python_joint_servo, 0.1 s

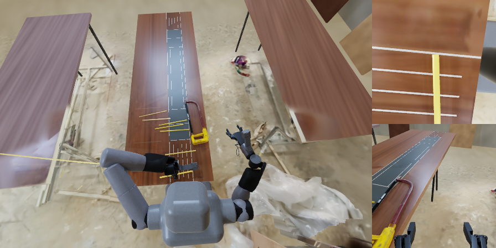R joints -4 11 33 -126 -2 47 49, 468 -320 194, 93 25 -28, 27 -96 2, 70. L joints -115 27 129 -132 -113 53 18, 221 88 31, -1 0 -100, -99 -13 1, 7. Camera 66 10 1190, 42 -2 -91, -6 -100 -1
right.servo_j([-0.072, 0.194, 0.578, -2.195, -0.035, 0.821, 0.862])
right.gripper.move(0.070)
left.servo_j([-2.003, 0.471, 2.258, -2.305, -1.977, 0.919, 0.316])
left.gripper.move(0.007)

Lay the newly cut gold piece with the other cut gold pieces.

left.servo_j([-2.062, 0.496, 2.226, -2.323, -2.003, 0.951, 0.287])
left.gripper.move(0.000)
